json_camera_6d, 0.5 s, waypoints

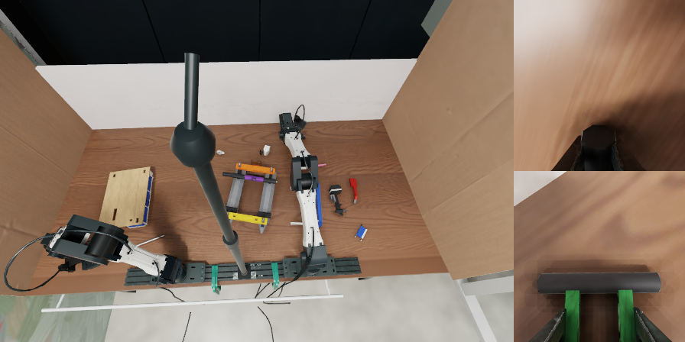R 206 -179 1265, 40 -9 91, 79 53 -30, 42. L -607 346 951, -3 53 85, -40 -79 47, 17. Camera 1010, 0 -52 -86
{"right": {"position": [0.206, -0.179, 1.265], "rotation": [0.454, -0.846, -0.280, 0.794, 0.527, -0.302], "gripper": 0.042}, "left": {"position": [-0.607, 0.346, 0.951], "rotation": [-0.918, 0.325, -0.229, -0.397, -0.786, 0.475], "gripper": 0.017}}

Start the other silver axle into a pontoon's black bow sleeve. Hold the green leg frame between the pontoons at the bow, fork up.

{"right": {"position": [0.203, -0.185, 1.253], "rotation": [0.459, -0.844, -0.278, 0.795, 0.530, -0.294], "gripper": 0.000}, "left": {"position": [-0.607, 0.331, 0.937], "rotation": [-0.920, 0.318, -0.231, -0.391, -0.794, 0.466], "gripper": 0.000}}
